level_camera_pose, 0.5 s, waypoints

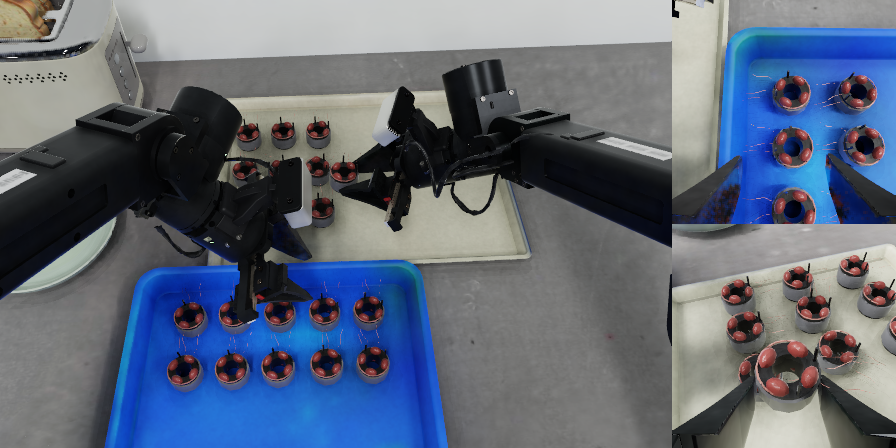R 20 538 455, -81 54 21, 26 1 97, 35. L -37 518 309, 60 80 -1, 3 -4 -100, 48. Camera 604, 0 81 59, 100 0 0
R505635364419554521526501597035 L491630327560580499503496400048

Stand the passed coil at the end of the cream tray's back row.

R507637387434555551562501579020 L498634314561579501505498400048
